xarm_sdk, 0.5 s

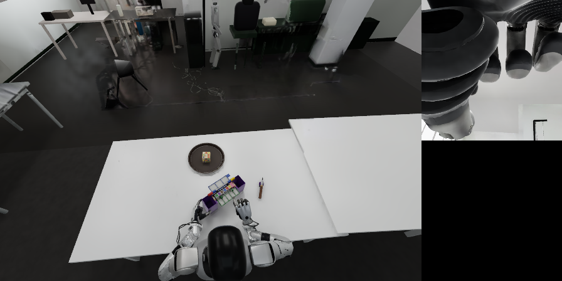R 267 -89 139, 89 36 -27, -23 -14 -96, 24, tips -6 -82 130, -8 -119 131, 4 -79 86, 19 -84 84, 33 -87 74. L 262 66 60, 44 -81 -39, 87 49 -1, 69, tips -18 59 138, -20 143 131, -1 79 85, 14 83 83, 28 83 77. Camera -73 42 1062, 64 -2 -77, -6 -100 -2
right.set_servo_cartesian([267.0, -89.1, 139.5, -105.8, -2.4, -67.2])
right.set_gripper_position(237)
right.move_thumb(-6.5, -81.9, 130.5)
right.move_index(-7.7, -118.5, 130.5)
right.move_middle(3.8, -79.4, 85.9)
right.move_ring(18.6, -83.6, 83.7)
right.move_little(33.3, -87.4, 73.7)
left.set_servo_cartesian([262.4, 65.9, 59.6, -178.4, 67.0, 120.5])
left.set_gripper_position(686)
left.move_thumb(-18.1, 59.4, 137.8)
left.move_index(-20.4, 143.4, 131.3)
left.move_middle(-1.0, 79.2, 85.1)
left.move_ring(13.9, 82.6, 83.2)
left.move_little(28.3, 82.8, 76.7)

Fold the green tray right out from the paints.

right.set_servo_cartesian([258.9, -90.7, 144.0, -107.8, -2.8, -66.6])
right.set_gripper_position(282)
right.move_thumb(-6.4, -82.1, 130.4)
right.move_index(-7.7, -118.3, 130.5)
right.move_middle(3.8, -79.4, 86.0)
right.move_ring(18.6, -83.6, 83.9)
left.set_servo_cartesian([263.1, 69.1, 57.6, -178.4, 66.3, 121.7])
left.set_gripper_position(269)
left.move_thumb(-18.1, 59.3, 137.8)
left.move_index(-20.1, 142.5, 131.7)
